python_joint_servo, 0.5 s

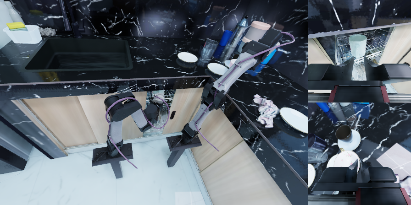R joints -67 96 142 -74 -11 6, 177 -553 96, 52 -72 -46, -85 -50 -18, 9. L joints -70 97 25 85 -46 11, 249 -79 -187, 91 -38 16, -39 -92 -1, 33. Camera -331 150 416, 65 -24 -72, -22 -97 11
right.servo_j([-1.167, 1.673, 2.484, -1.296, -0.199, 0.097])
right.gripper.move(0.009)
left.servo_j([-1.222, 1.691, 0.439, 1.490, -0.806, 0.184])
left.gripper.move(0.033)

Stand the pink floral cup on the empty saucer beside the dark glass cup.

right.servo_j([-0.961, 1.685, 2.512, -1.326, -0.179, 0.097])
right.gripper.move(0.000)
left.gripper.move(0.034)
